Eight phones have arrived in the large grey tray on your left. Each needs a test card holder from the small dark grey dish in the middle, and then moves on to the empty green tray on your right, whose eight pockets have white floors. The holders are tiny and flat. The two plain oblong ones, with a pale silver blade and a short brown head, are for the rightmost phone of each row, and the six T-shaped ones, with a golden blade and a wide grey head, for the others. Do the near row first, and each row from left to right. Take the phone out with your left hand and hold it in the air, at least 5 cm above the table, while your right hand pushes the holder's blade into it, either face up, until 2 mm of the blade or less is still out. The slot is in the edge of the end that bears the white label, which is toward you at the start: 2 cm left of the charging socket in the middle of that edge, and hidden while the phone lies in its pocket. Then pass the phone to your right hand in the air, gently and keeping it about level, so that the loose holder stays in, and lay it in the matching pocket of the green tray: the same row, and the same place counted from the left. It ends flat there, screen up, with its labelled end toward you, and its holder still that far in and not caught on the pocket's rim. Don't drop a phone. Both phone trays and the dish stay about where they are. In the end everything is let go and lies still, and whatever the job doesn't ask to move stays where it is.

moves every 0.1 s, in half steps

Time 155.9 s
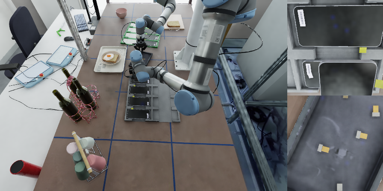C555 R493747555500600500400500491013 L491732465503594535400501505076

R500516500
R500510500
R500504500
hold
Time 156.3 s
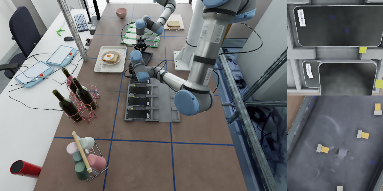C555 R493749555500600500400500492013 L491732465503594535400501505076

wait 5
R500502500
hold
hold
hold
hold
R500500500500502500493
R500500500500502500493
R500500500500502500493
hold
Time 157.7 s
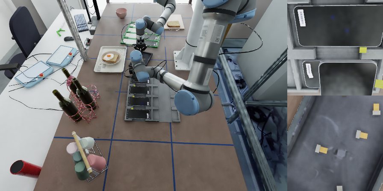C555 R493749555499600500400499492007 L491732465503594535400501505076

R502500502
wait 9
R504490502
R504480502
R503456492
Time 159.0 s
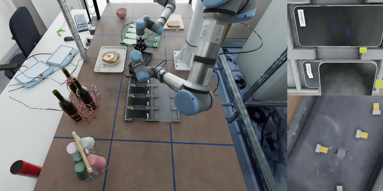C555 R493748555499600500400499493007 L491732465503594535400501505076

R504436482
R505432445500502500500
R504434411500506500500
R507438365500508500500
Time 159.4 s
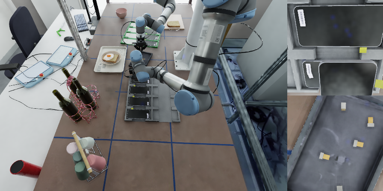C555 R494741549500600500400500493007 L491732465503594535400501505076

R514442328500510500500
R516446306500512500500
R517446292500512500500
R517448300500512500500
